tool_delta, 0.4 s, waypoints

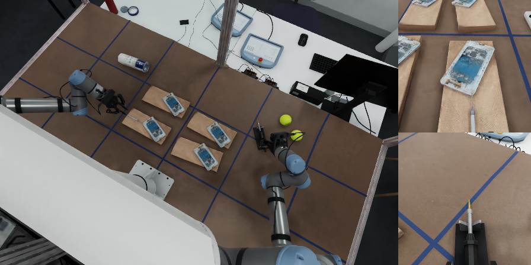R 402 1133 293, -8 80 59, 99 0 13, 45. L -453 1135 470, 57 77 -30, -47 0 -88, 28. Camera 1247, 0 96 28, 100 0 0

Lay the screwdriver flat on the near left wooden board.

R499500501500500500501 L471501572500500500501
